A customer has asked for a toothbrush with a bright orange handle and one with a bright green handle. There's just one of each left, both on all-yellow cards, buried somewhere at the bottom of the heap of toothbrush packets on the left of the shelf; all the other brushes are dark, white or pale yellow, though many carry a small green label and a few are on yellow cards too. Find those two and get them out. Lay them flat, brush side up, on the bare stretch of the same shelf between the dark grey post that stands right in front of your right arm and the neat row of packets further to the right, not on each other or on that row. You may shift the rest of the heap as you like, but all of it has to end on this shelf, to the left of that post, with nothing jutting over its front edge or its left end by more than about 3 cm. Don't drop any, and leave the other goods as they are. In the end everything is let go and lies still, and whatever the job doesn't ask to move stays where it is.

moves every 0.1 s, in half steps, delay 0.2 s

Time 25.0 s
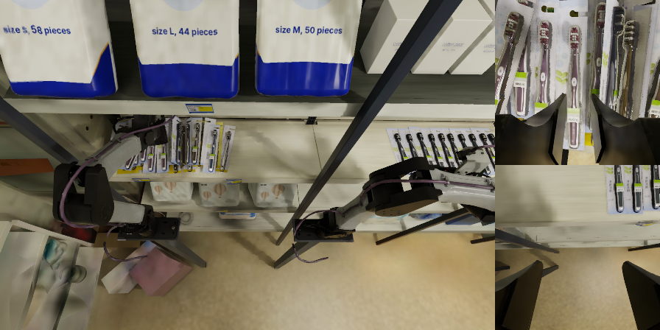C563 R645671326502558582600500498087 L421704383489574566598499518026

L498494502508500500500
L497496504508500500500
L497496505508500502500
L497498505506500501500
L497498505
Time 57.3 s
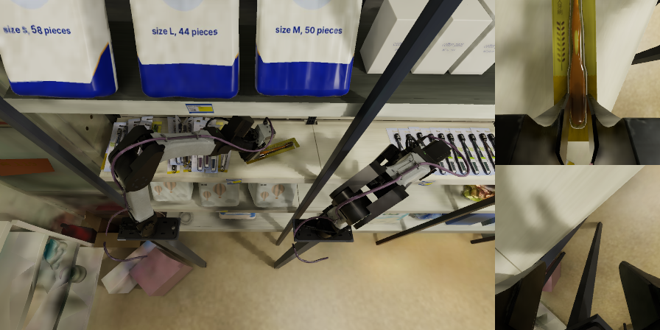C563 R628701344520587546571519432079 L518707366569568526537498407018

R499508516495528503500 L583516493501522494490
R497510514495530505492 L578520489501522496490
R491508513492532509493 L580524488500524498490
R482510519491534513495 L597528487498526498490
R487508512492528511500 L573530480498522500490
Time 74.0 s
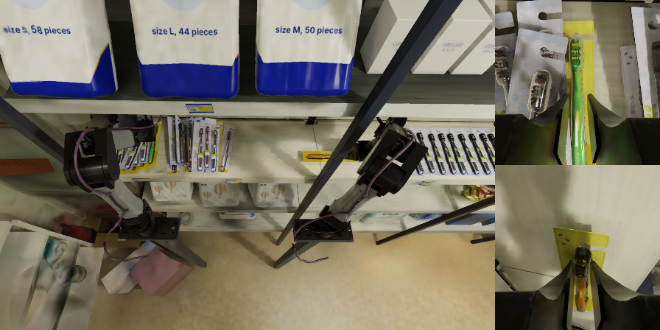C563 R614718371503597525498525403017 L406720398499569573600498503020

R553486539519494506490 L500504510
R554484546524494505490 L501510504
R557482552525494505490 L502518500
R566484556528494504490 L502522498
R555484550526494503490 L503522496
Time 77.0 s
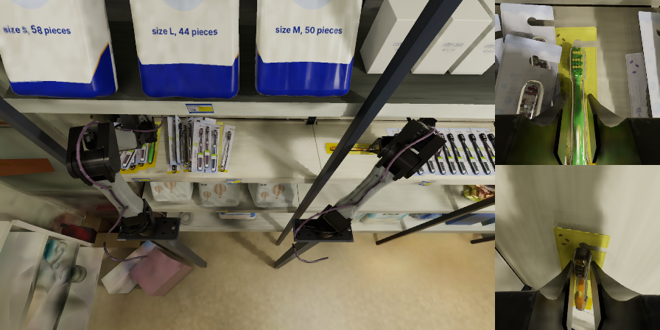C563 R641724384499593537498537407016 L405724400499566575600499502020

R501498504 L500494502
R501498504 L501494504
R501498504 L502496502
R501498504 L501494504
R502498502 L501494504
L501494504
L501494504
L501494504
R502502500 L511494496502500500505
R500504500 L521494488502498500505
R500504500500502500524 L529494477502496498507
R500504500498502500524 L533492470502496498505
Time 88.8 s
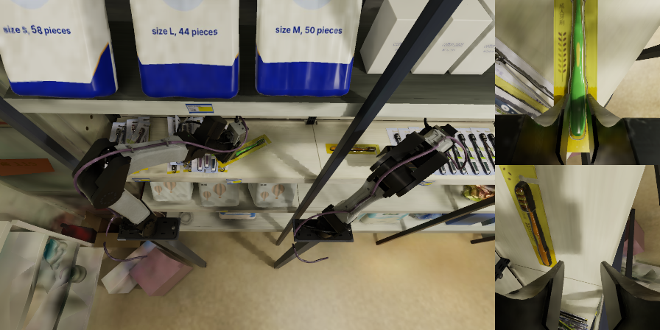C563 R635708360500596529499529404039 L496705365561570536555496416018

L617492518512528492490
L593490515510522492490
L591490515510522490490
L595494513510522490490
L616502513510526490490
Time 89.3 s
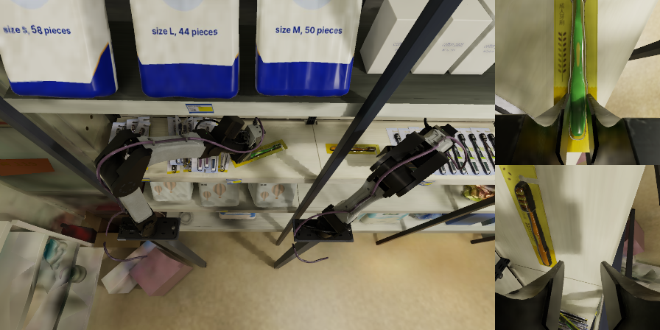C563 R635708360500596529499529404039 L510707364566570528543496410018

L596500511510522492490
L594502511510522492490
L598502512510522492490
L612510511508524491490
L591512504506520493490
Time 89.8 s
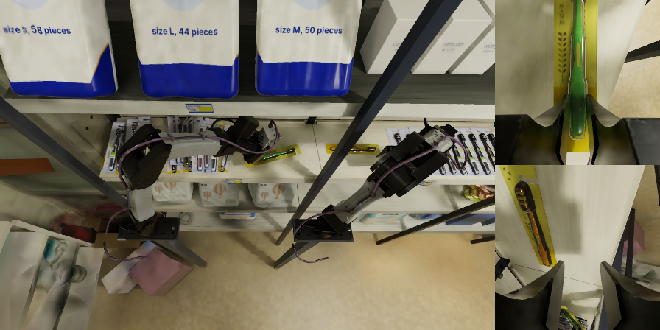C563 R635708360500596529499529404039 L523709365570569521532496405018

L586518499505520495490
L590518500505522497490
L606522501505524497490
L582522496504520499490
L575528491502520500490
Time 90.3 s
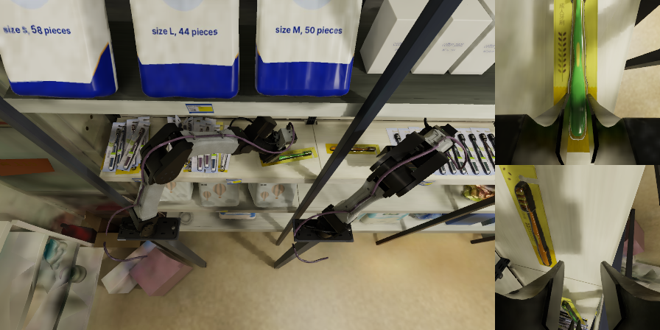C563 R635708360500596529499529404039 L540712365573567514521497402018

L579532492502522500490
L591530496502524498490
R471500500 L584536491502522500490
R440500502498500502500 L575540485500520502490
R420496504 L572540486500518502490
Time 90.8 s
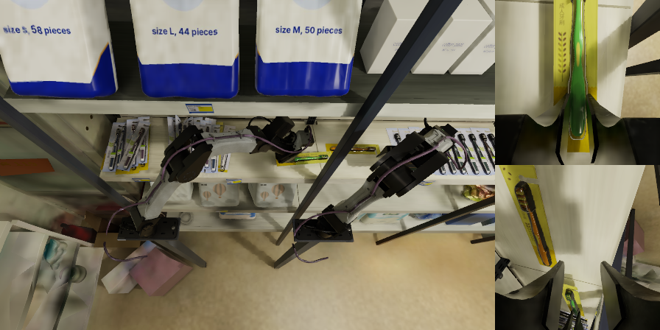C563 R635709360500596529499529404039 L555715366575565506510498401018

R446492513 L551534488500514502490
R448494514499502496500 L543538488500512502490
R446498513499504496500 L541544488500508502490
R424502513 L553546492502508500490
R450498514501504496500 L541544490502506502490
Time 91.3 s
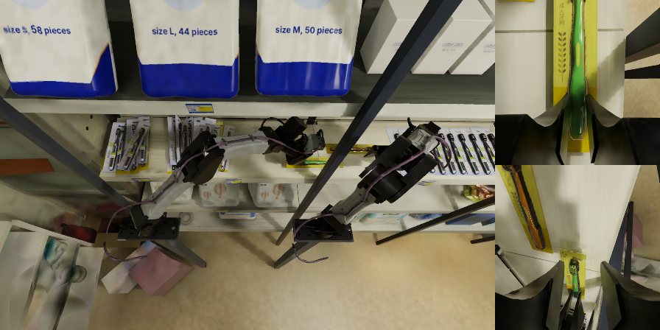C563 R621708359498596526500526403039 L565719365575566500503497400018

R456496515501506494500 L527536489
R450498516499508496500 L514526491
R428502514497506495500 L513518497
R450498516501506496500 L515516499
R483506515503508496500 L515516499
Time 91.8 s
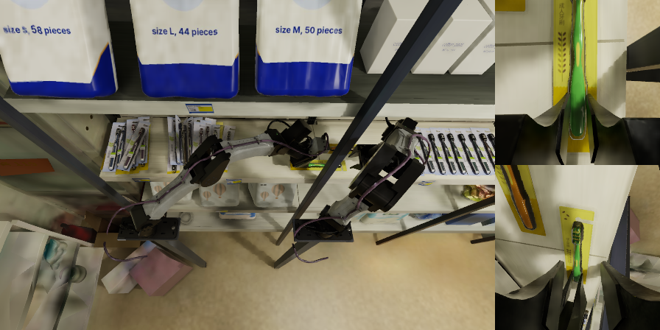C563 R606707359497597523501523403039 L569722364575566499501497400018

R505516515501508496500 L515516499
R509526514501506496500 L515516499502502498526
R513530517503504496500 L516516499502502498526
R514532521 L502490498502502498522
R514530521 L490470498
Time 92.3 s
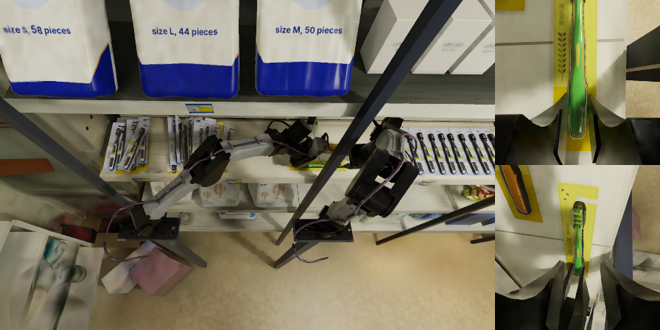C563 R599708359498597523500523403039 L569722364575567498501496400031

R512530523 L482454498
R511526518 L486450497
R511524518 L492436500505504495500
R509522518 L491440502505504495500
R509524518 L485450503
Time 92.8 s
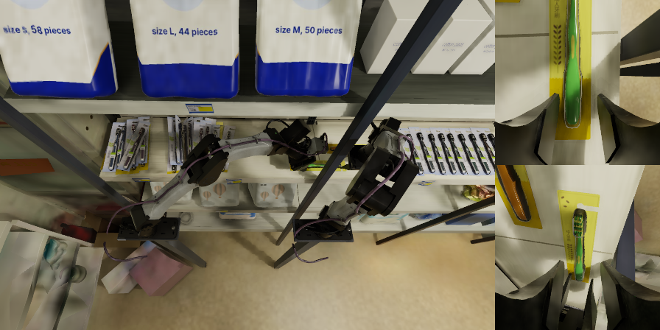C563 R600711360498597524499524403039 L567720362574568498501496400043

R507524516 L483456505
R507522516 L487462505
R507520516 L489464504
R507520516 L491464502
R507522516 L491464502
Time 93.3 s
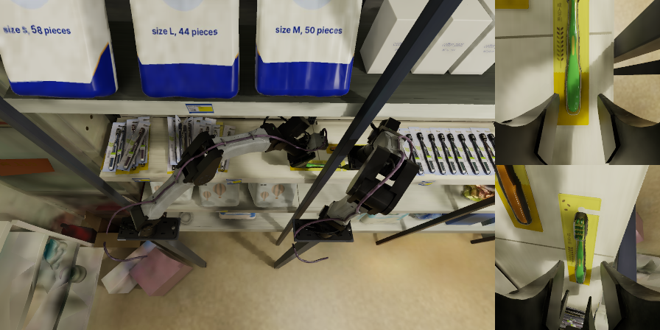C563 R600712361499597524499524403039 L564714363574567498500496400043

R505522513 L491462504503502495500
R505520513 L493466505503502495500
R505518513 L497472505503502495500
R505518513 L503474507505502495500
R505518513 L503476505505502495500
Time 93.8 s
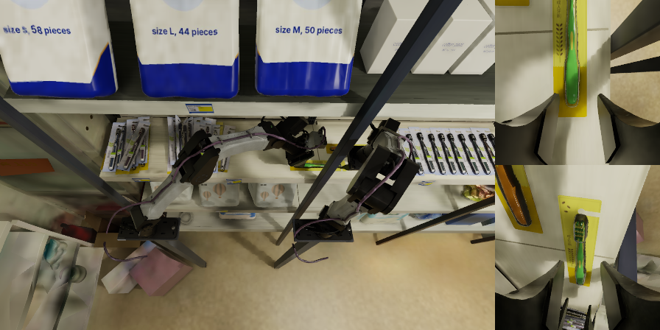C563 R600713361499597524499524403039 L562711362574568497500496400043

R505518513 L503476505505502495500
R505518513 L503478505505502497500
R505518513 L503478505505502495500
R505516513 L503476505505502495500
R505516513 L503476505505502495500
R505516513 L505476507505502495500
R505516513 L505476507505502495500
R505516513 L505476505505502495500
R506514511 L505476505505502495500
R504508509 L505476507505502495500
R503502507 L505476507505502495500
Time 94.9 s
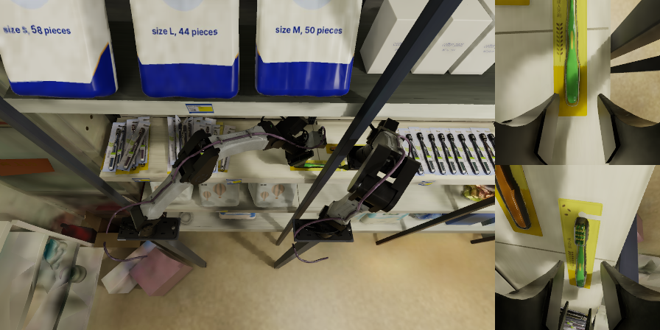C563 R600714362498597523499523403039 L562711362573568497500496400043

R501502504 L505474505505502495500
L505474505505502495500
L505476505505502495500
L505476505505502495500
R498514502 L505474505505502495500
R491526502498502500500 L505476507505502495500
R491534504 L505476505505502495500
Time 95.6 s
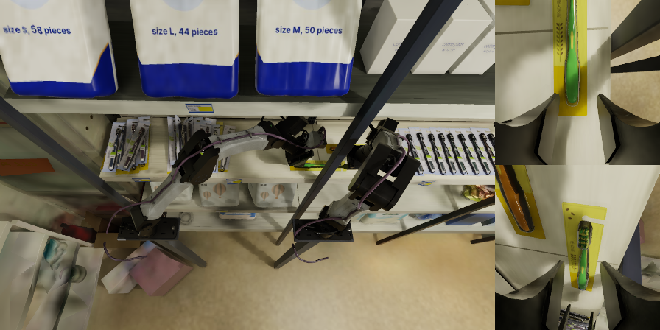C563 R601715363499597524499524403039 L562711362573568497500496400043

R494534507 L505474505505502495500
R502522509 L505476505505502495500
R504518509 L505476505503502495500
R504516509 L505476505503502495500
R502518509 L505474505505502495500
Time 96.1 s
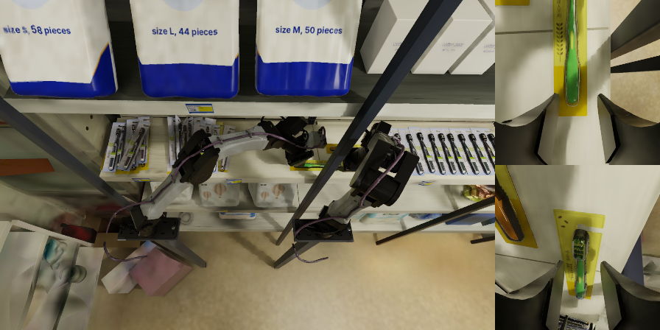C563 R599720363499597523498522403039 L562711362573568497500496400043

R501520506 L505476507505502495500
R501518506 L505476507505500495500
R503518507 L505474507505500495500
R503514505 L505476507505500495500
R501510504 L505476507505500495500
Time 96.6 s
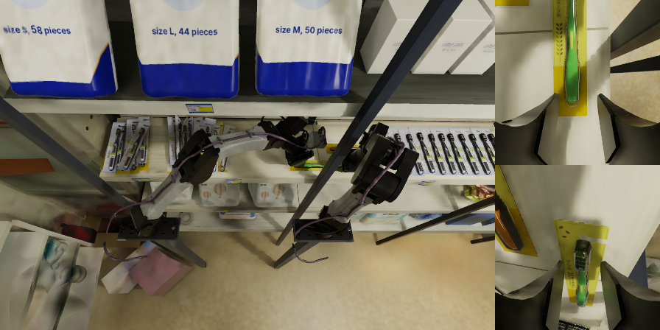C563 R599724364499597523498523403039 L562711362574568497500496400043

R500504502 L505476507505500495500
R502504502502500500460 L505476507505500495500
R500504500502500500460 L505476507505500495500
R500504500500500500479 L505476507505500495500
R500504500500500500484 L503478505
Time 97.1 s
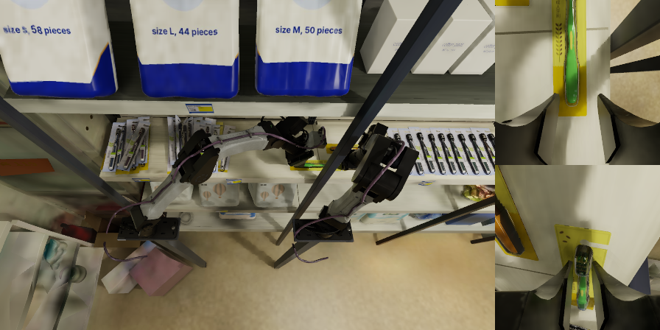C563 R600725365500597523498523403018 L562711362574568497500496400043

R500504500500500500484 L503486505
R500504500500500500484 L503494505
L501502504
L501504504
L501504504
